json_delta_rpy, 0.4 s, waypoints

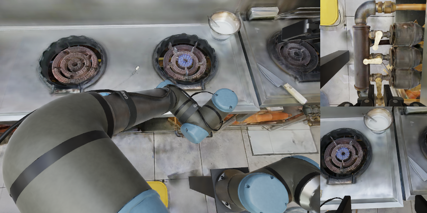R 376 -377 430, 49 -2 -87, -3 -100 0, 88. L 269 -228 -10, 0 -1 -100, 100 -1 0, 16. Camera 70 -1 766, 37 -4 -93, -5 -100 2

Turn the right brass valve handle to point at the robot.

{"left": {"position": {"x": -0.3, "y": 0.2, "z": -11.5}, "rotation": {"roll": 0.2, "pitch": 0.0, "yaw": 0.2}}}
